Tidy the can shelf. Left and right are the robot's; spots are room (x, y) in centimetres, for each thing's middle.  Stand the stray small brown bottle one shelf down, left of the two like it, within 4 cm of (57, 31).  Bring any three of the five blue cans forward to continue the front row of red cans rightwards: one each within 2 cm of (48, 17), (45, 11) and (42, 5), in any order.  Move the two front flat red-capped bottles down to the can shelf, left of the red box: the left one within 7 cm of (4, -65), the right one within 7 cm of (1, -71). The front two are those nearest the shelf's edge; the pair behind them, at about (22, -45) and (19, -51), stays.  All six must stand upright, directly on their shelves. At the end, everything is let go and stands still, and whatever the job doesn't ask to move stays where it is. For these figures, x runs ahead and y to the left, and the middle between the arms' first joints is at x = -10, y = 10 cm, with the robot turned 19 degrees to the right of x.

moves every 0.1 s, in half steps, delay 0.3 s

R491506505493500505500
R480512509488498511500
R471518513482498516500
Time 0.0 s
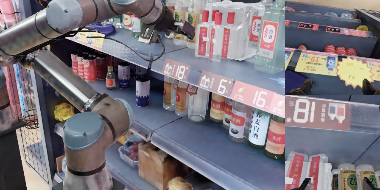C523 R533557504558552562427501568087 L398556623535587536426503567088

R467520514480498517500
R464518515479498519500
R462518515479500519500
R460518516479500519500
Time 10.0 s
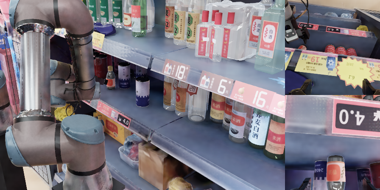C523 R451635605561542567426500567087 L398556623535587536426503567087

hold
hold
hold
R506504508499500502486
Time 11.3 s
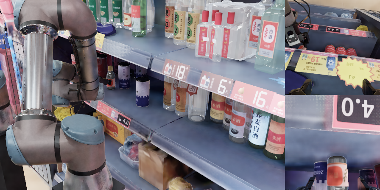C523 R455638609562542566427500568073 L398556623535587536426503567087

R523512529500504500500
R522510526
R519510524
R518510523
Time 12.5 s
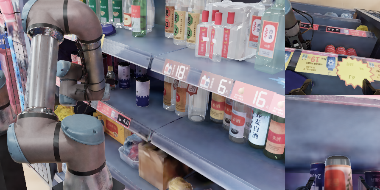C523 R463641617564542565429500570074 L398556623535587536426503567087

R499500502500500500460
R499500502500500500460
R499482502500500500460
R499464502500500500460
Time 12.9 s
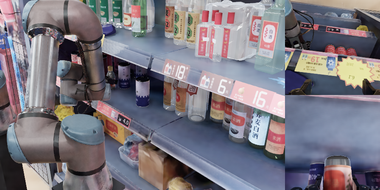C523 R463641618564542564429500571048 L398556623535587536426503567087

R500464500500500500460
R500466500
R500478500
R500488497
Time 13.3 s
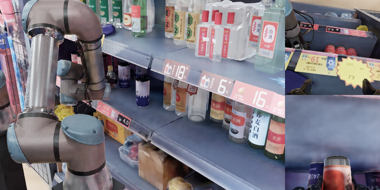C523 R463640618564542564429501571046 L398556623535587536426503567087

R500492497
R500496497
hold
hold
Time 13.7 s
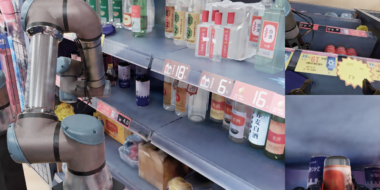C523 R463637619564542564429500571046 L398556623535587536426503567087

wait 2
R437502482499484502490
R304498426499446502490
R307498425499446502490
R212490362500416500490
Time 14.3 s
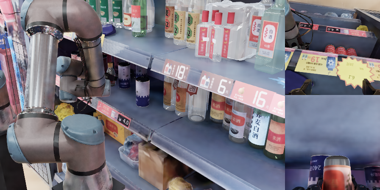C523 R463636618564542564429500570046 L398556623535587536426503567087

R273490382501432498490
R278486370501432498490
R346488403501452498490
R399492434501468498490
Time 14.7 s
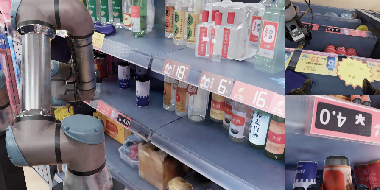C523 R440636609548543577415500553046 L398556623535587536426503567087

R444496461500482500490
R473498480500490500490
R486498491
R493500496
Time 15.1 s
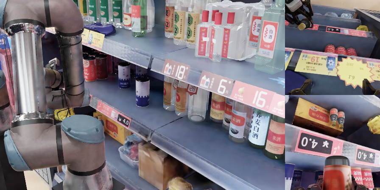C523 R419635597530542586406501533046 L398556623535587536426503567087

hold
hold
hold
hold
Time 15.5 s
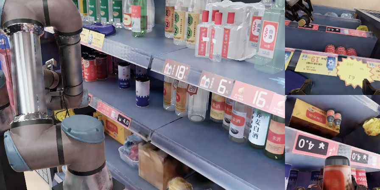C523 R416635595527542586405500530046 L398556623535587536426503567087

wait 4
R499512507500498500490
R486544523500490500490
R470590543502480501490
R453640560502468501490
R441682565503458500490
R437710557506452499490
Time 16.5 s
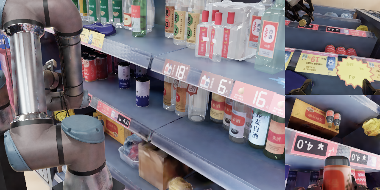C523 R416636596526542587404500529046 L398556623535587536426503567087

R438716540507450498490
R445700519507454498490
R456658505507464498490
R471606497504476498490
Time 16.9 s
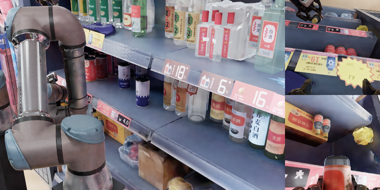C523 R409656604512541590401500514046 L398556623535587536426503567087

R483564496503484500490
R490532497503492500490
R494516498
R497508497
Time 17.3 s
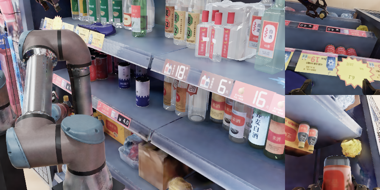C523 R404676606498539592400500498046 L398556623535587536426503567087

R498504499
hold
hold
hold
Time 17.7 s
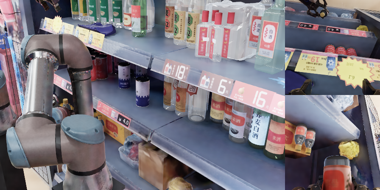C523 R403679605496538592400501496046 L398556623535587536426503567087

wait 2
R501502506
R503512518497502500490
R505528541497506500490
R509548567496512502490
R513568594496516502490
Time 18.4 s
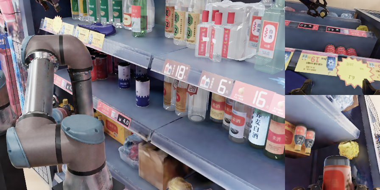C523 R403679605496538592400501495046 L398556623535587536426503567087

R517586618496522502490
R518600637495526503490
R521608650493530502490
R523614660493532502490
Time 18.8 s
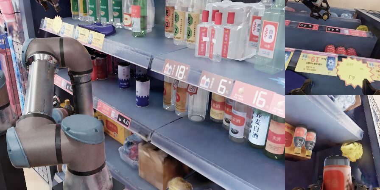C523 R404684612499539592400500499046 L398556623535587536426503567087

R525616664494534501490
R526614662496536502490
R527608658497536500490
R528602648497536500490
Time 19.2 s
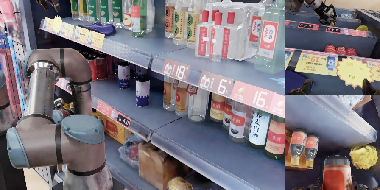C523 R407697630509541591401499511046 L398556623535587536426503567087

R528592635497536500490
R528580622498536499490
R528568607498534499490
R527556590500534500490
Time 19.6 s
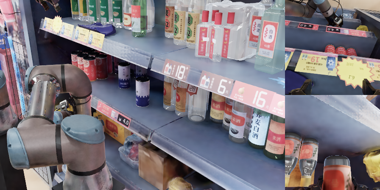C523 R410710649523543588403499525046 L398556623535587536426503567087

R524546574501530498490
R522536558501528498490
R518526544501522498490
R516520531501518498490
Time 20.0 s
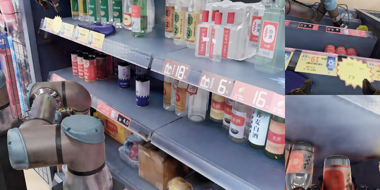C523 R413719663535543583408499539046 L398556623535587536426503567087

R511512522501514498490
R505508512500508500490
R503504505
R500504503
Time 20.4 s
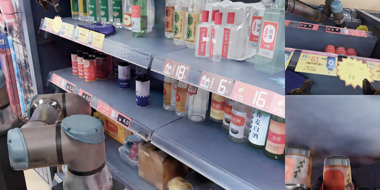C523 R416722669543542579412500548046 L398556623535587536426503567087

hold
hold
hold
hold
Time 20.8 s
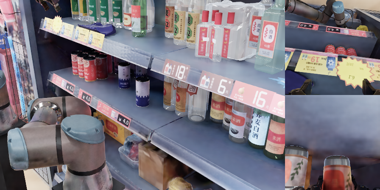C523 R417723671545542578414500550046 L398556623535587536426503567087

hold
hold
R500506500
R501514498
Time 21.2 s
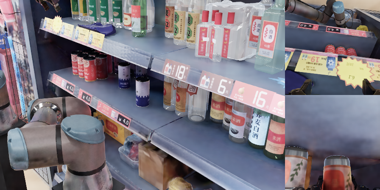C523 R416723671546543578414500550046 L398556623535587536426503567087

R500518500
R500518500
R500514500500500500514
R500510500500500500513
R500506500500500500513
R502502501500500500513
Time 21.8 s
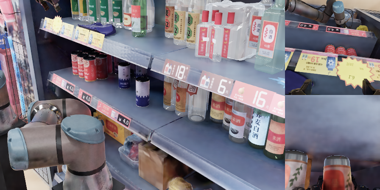C523 R416725670546543578414500550046 L398556623535587536426503567087

R502500501500500500513
hold
hold
hold
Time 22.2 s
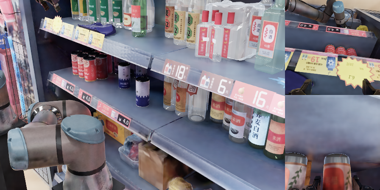C523 R416726671546542578414500550058 L398556623535587536426503567087

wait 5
R480474465
R459450430
R460446433
R465450448
R478468466
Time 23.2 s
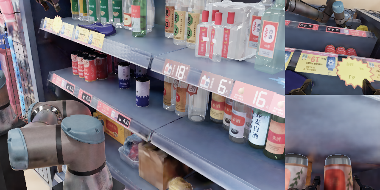C523 R416726669546543578414500550059 L398556623535587536426503567087

R488480483
R494486492
R497490497
R497492500
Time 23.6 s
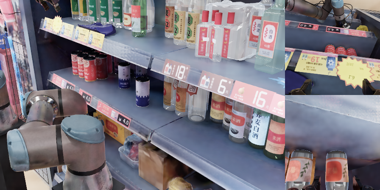C523 R412721663545543578414500550059 L398556623535587536426503567087

R499494502
hold
hold
hold
